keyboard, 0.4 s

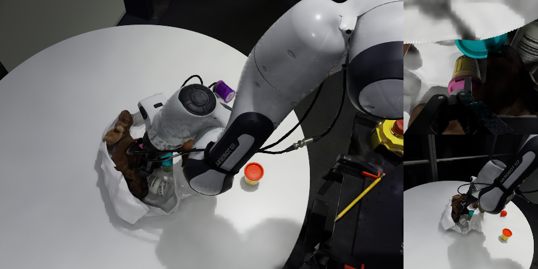R -151 897 435, -42 90 9, -20 0 -98, 60. Camera 972, 0 87 49, 100 0 0

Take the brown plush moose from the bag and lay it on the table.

> x57
